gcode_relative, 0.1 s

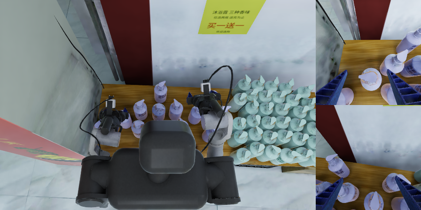R 438 -224 354, 79 12 -60, 15 -99 -1, 103. L 370 216 292, 75 -4 -66, -4 -100 1, 81. Camera -40 3 1474, 34 -1 -94, -1 -100 0

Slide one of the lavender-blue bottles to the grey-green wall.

T2 G91 G1 X-2.9 Y-2.5 Z-2.9 A-0.1 B0.4 C0.0 S75.8
